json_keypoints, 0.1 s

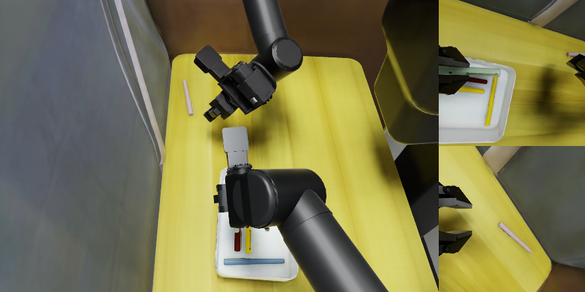R 386 -124 106, 40 -33 -86, -63 -77 1, 34. L 346 136 125, 5 -40 -91, -100 -8 -2, 12. Camera 384 476 854, -1 -55 -84, -100 3 0
{"right": {"points": [338.7, -84.2, 208.9, 403.5, -103.0, 106.0, 369.2, -144.9, 106.3]}, "left": {"points": [340.7, 184.2, 234.4, 330.5, 134.3, 124.5, 362.5, 137.0, 125.0]}}

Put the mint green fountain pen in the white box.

{"right": {"points": [376.1, -130.8, 204.4, 441.7, -162.3, 104.5, 396.3, -200.7, 104.4]}, "left": {"points": [294.1, 196.0, 223.4, 283.1, 147.6, 113.7, 303.1, 146.8, 113.8]}}
